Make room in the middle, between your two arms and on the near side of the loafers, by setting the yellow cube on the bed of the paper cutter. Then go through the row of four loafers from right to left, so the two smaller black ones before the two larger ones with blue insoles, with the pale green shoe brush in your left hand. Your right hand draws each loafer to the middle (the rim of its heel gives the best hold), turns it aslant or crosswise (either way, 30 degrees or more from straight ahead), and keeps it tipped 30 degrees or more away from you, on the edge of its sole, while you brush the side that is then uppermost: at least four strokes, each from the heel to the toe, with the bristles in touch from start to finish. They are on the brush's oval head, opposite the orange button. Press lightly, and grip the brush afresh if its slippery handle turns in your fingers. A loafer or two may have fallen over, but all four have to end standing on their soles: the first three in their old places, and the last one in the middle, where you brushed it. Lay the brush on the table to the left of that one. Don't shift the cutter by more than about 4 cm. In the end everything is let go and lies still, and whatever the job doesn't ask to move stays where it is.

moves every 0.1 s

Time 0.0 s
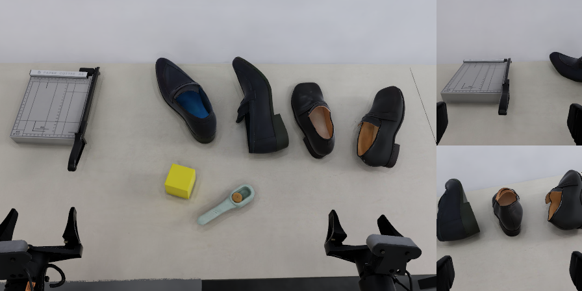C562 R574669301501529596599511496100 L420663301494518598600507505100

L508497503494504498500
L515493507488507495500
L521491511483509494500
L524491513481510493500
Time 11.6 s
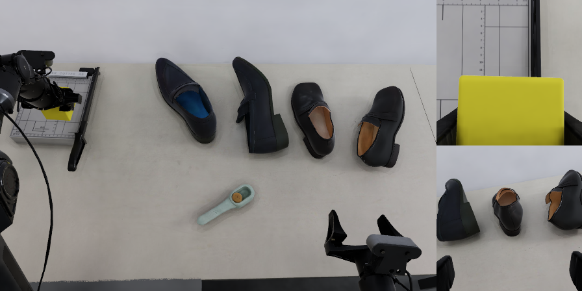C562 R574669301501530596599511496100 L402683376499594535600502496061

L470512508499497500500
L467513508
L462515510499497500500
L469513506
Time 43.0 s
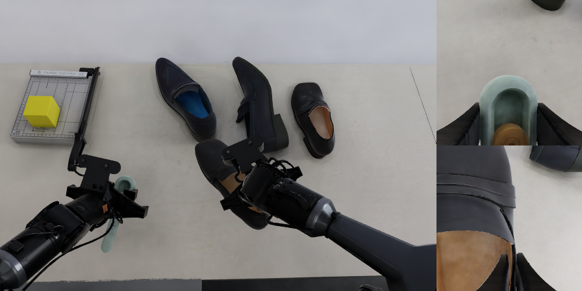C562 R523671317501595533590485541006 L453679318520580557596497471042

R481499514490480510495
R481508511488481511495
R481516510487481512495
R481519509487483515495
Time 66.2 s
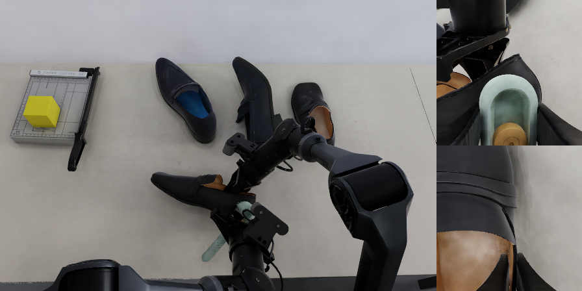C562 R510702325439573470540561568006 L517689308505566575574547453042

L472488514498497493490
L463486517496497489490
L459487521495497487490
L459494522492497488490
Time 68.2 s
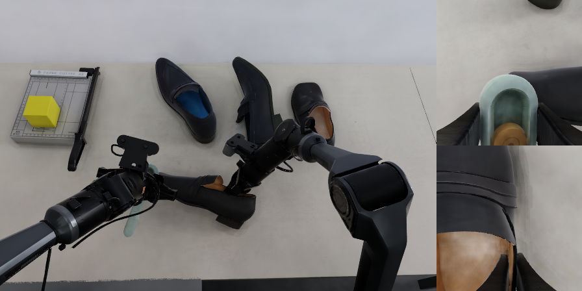C562 R510702325439573469540562567006 L463682325510586550596505472043

R500500502 L481496485504501493490
L486496489504501494490
L490496492504501494490
L491496493503501494490
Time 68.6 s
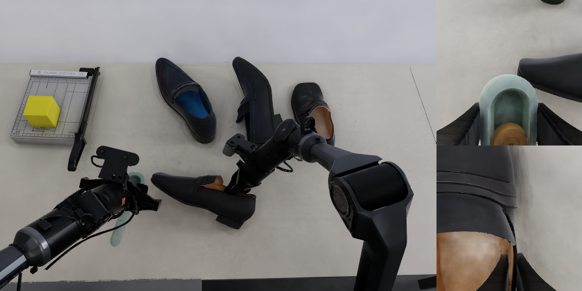C562 R510702325439573469540562567006 L457681321514584553596502472043

L493496494503501494490
L495496495503501495490
L496496495503500495490
L495496496503500496490
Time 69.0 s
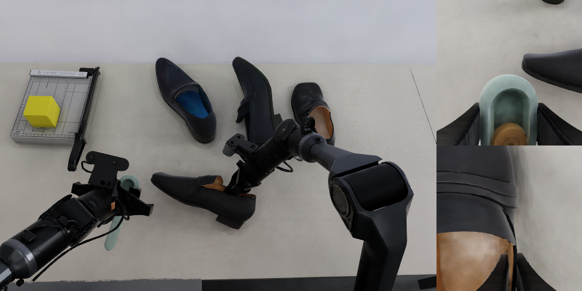C562 R510702325439573469540562567006 L454681319516582554596500471043

L495496496503500496490
L496497497502501496490
L499497499502501496490
L501497500502501497490
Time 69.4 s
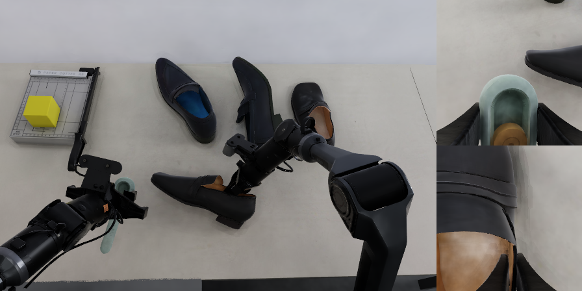C562 R510702325439573469540562567006 L452681317518582555596498471043

L503497501502500497490
L502497502502500498490
L502497502502500498490
L502497502
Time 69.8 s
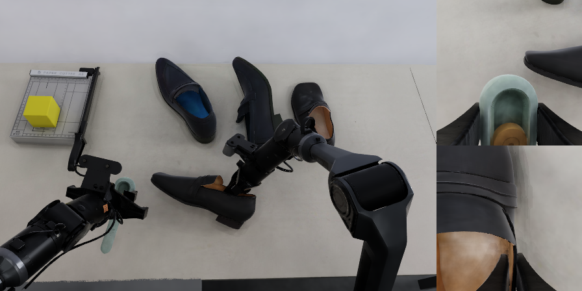C562 R510702325439573469540562567006 L453680317519582555596498471043

L502497501
L501498501
hold
hold
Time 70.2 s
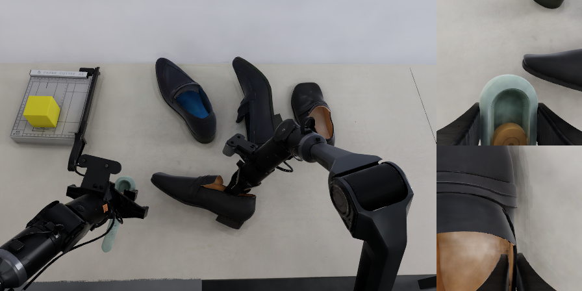C562 R510702325439573469540562567006 L453680318520580556596497471043

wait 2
R520487502504505497495
R540474502507511493495
R555464502508516491495
R557456500508518493495
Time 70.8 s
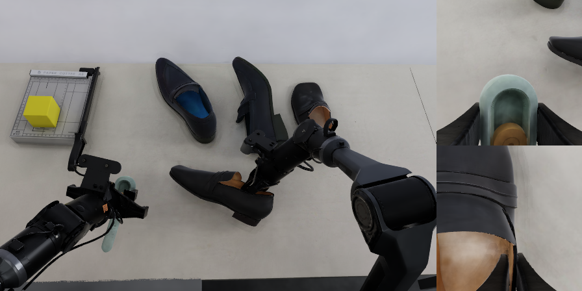C562 R523696326444581482552552568006 L453680318520580556596497471043

R555453498508519494495
R554453497508519495495
R553454497508519495495
R552456497507518495495
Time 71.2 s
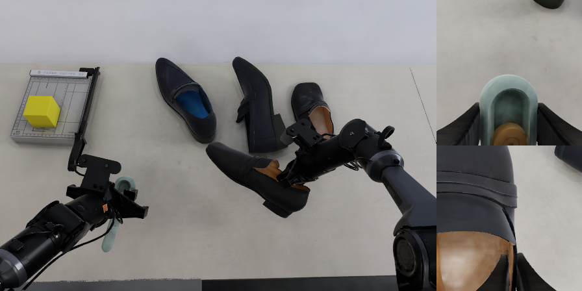C562 R540684328448586501567540563006 L453680318520580556596497471043

R552458497507517494495
R553459497507517493495
R547463500506515493495
R541465504506514494495
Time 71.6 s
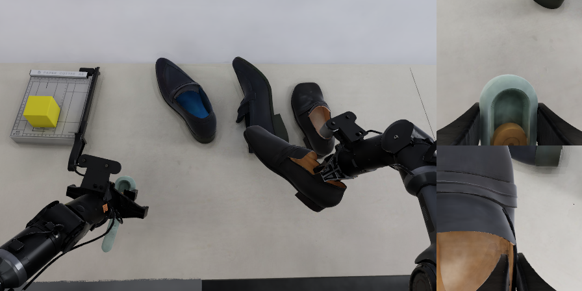C562 R561672328460590517581526552006 L453680318520580556596497471043

R536468505505513494495
R522476503504509497495
R523478505503509496495
R528478507503510495495
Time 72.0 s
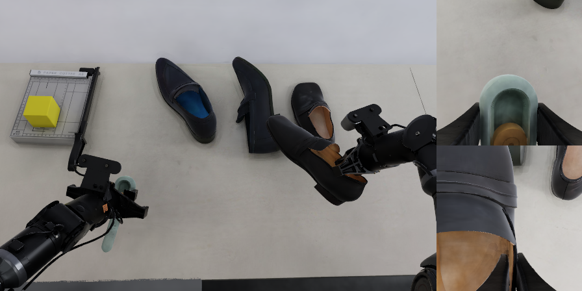C562 R571666330468592523587518546006 L453680318520580556596497471043

R535476510503513493495
R525481508503511495495
R526486510502511495495
R530489513501512494495
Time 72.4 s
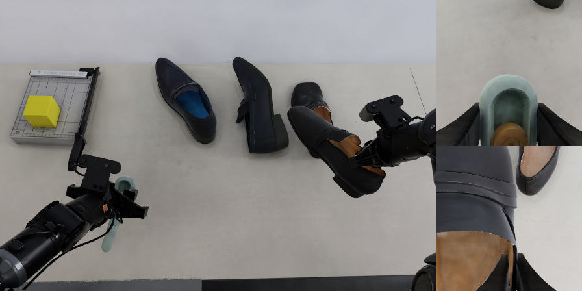C562 R580662333479594527592510538006 L453680318520580556596497471043

R535488516501514493495
R538491519501516492495
R539494521501517492495
R536495522502516493495
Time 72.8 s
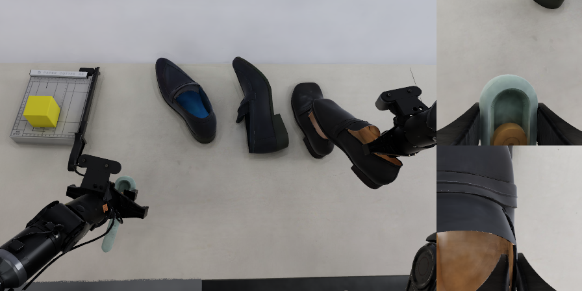C562 R592662338493596526597500525006 L453680318520580556596497471043

R536500524503516493495
R536503525503517492495
R535506526503517492495
R533510526504516492495
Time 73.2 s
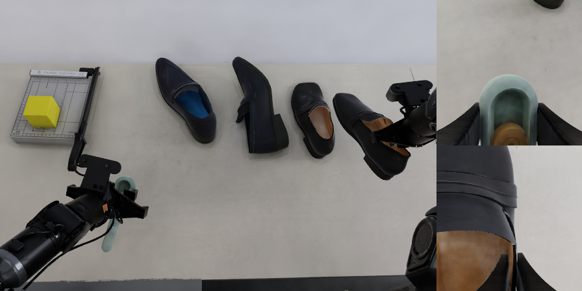C562 R603667346506597525599492510006 L453680318520580556596497471043

R531513527505516493495
R529514529505516493495
R527517529505515493495
R524519528506514493495
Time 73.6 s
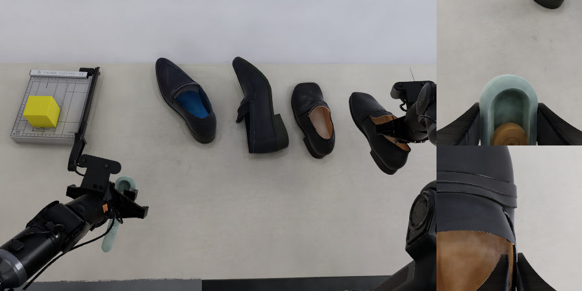C562 R612675352516596523599485497006 L453680318520580556596497471043

R522521528506513493495
R515512523506510495495
R514511522507509495495
R514512522507509495495
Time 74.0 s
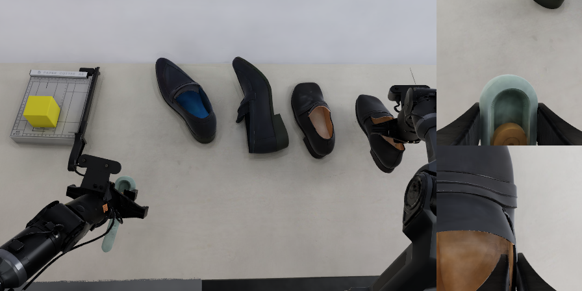C562 R618687358525595520597478487006 L453680318520580556596497471043

R513514523508509495495
R511514521508509496495
R509510519508507497495
R506500515507505498495
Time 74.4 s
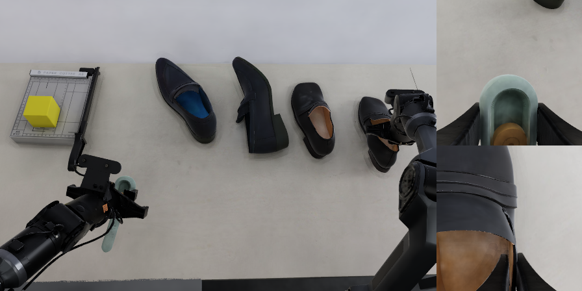C562 R621695361529593520595474480006 L453680318520580556596497471043

R502497513506503498495
R500497512506502498495
R499498512506502498495
R499497510506502499495
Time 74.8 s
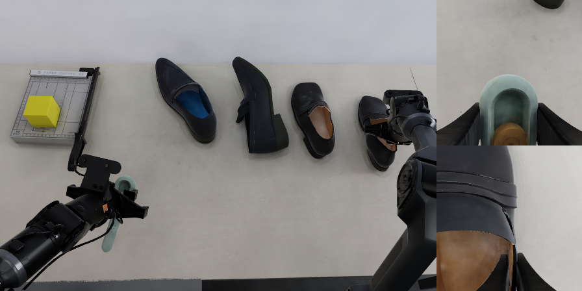C562 R622697363531592522594473479006 L453680318520580556596497471043

R499498507505502499495
R500500505504502500495
R500501504504502500495
R500502503503502500495
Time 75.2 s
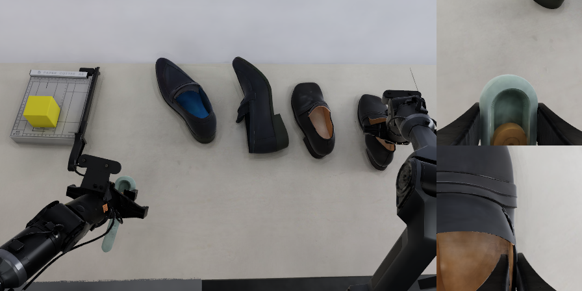C562 R622699364532592523594473478006 L453680318520580556596497471043

R499502503503502500495
R499502502502502501495
R498501501502502501495
R499500501502502501515
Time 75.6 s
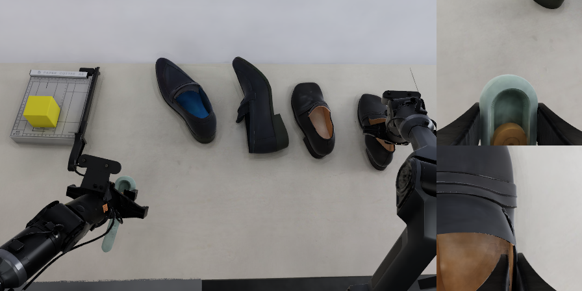C562 R622699364532592524594473478007 L453680318520580556596497471043

R498500502502502501515
R498500501502502501510
hold
hold
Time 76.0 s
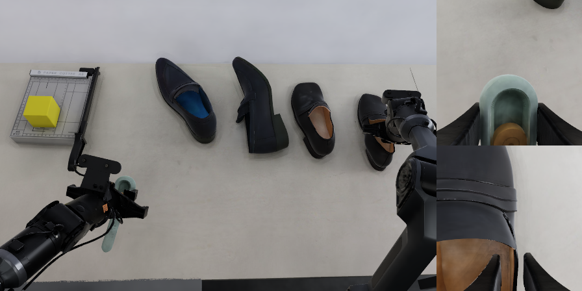C562 R622699365532591525594473477019 L453680318520580556596497471043

R499501499
hold
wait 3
R498494498
R496488497
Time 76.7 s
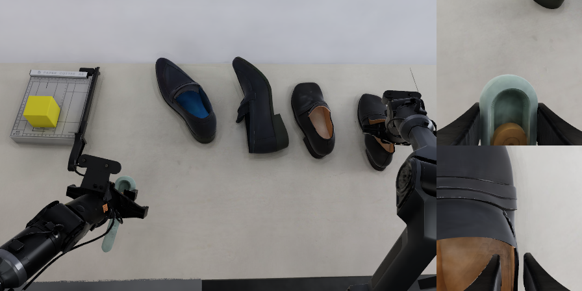C562 R622699364532591525594474476019 L453680318520580556596497471043

R493479495
R492472493
R488467493
R484465493
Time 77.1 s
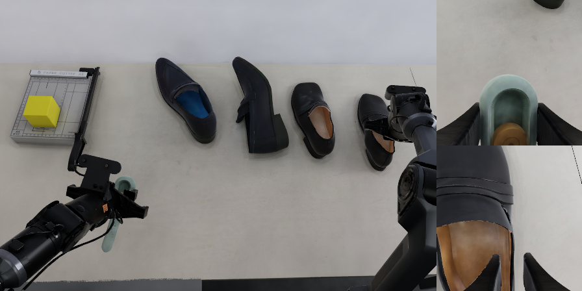C562 R619691363532591525593474475019 L453680318520580556596497471043

R474472498500496501500
R465478504501493501500
R467484506501492501500
R464489506501492502500
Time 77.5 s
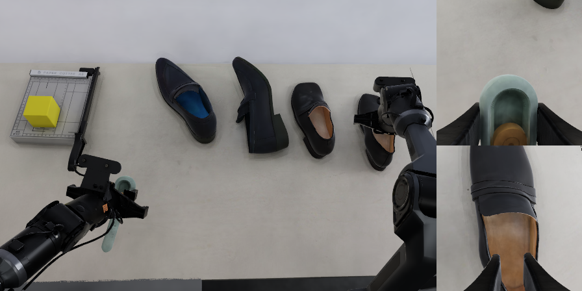C562 R610685364530591528595475480019 L453680318520580556596497471043

R461492505501491502500
R462493505501492502500
R460492506501491502500
R459491508502491502500
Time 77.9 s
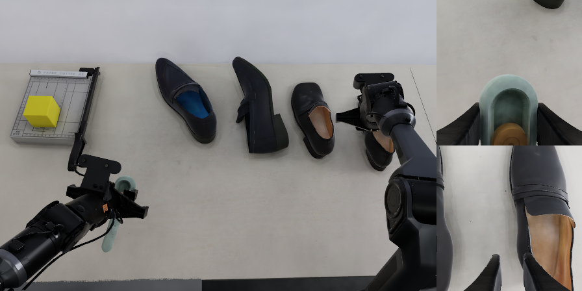C562 R596683366524591532597478490019 L453680318520580556596497471043

R461491507502492502500
R463493507501492502505
R467494506501492502505
R471494506501493502500
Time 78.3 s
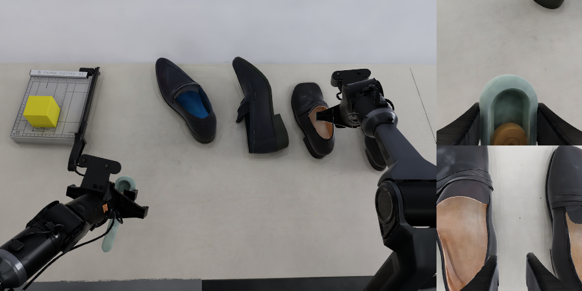C562 R583682368519592535598480499023 L453680318520580556596497471043

R478493506502494501500
R486497507502496501500
R493501508
R496503508
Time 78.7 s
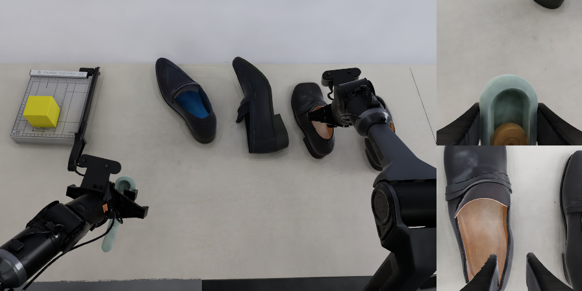C562 R579683369516592537598481503023 L453680318520580556596497471043

R497506508
R498506507
R499506506
R500506506
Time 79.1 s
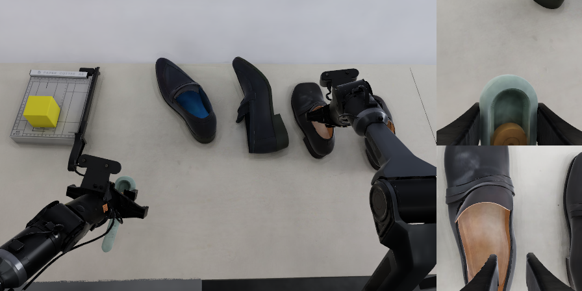C562 R578685370516591537598482503023 L453680318520580556596497471043

R501507506
R501506505
R501504504
R501502503
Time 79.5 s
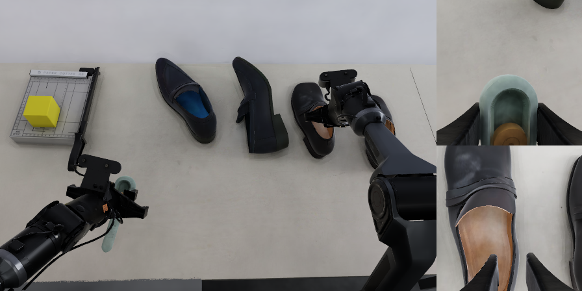C562 R578686371516591538598482503023 L453680318520580556596497471043

R501501502
R500501502
R500501502
hold
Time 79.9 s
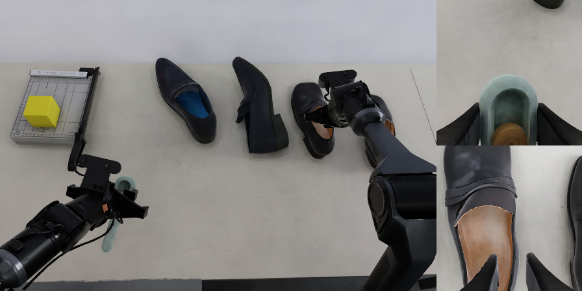C562 R578687371516591537598482503023 L453680318520580556596497471043

hold
R501498501
R500498501
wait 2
R502511505
R504523508
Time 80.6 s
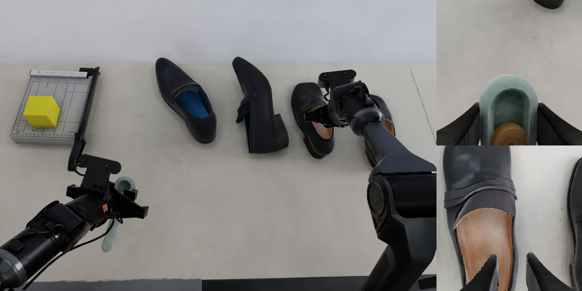C562 R578687372516591538598481503023 L453680318520580556596497471043

R505529510
R506530509
R507524508
R507519507
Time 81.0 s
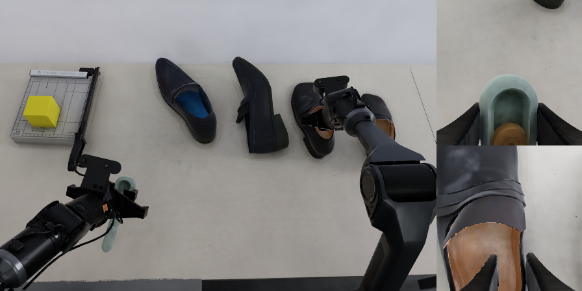C562 R579697375516591538598481504023 L453680318520580556596497471043

R505513505
R503510503
R503505502
R503503501
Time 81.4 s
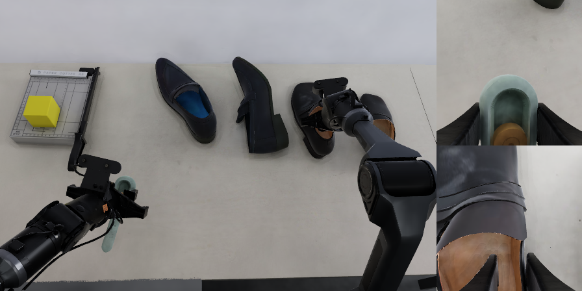C562 R580700376516591538598481504024 L453680318520580556596497471043

R503502500500501500476
R503501500500501500476
R500502499500501501488
R499502499500501501488
R499502499500501501488
R499499499
R499496499
R499490499
R499485499
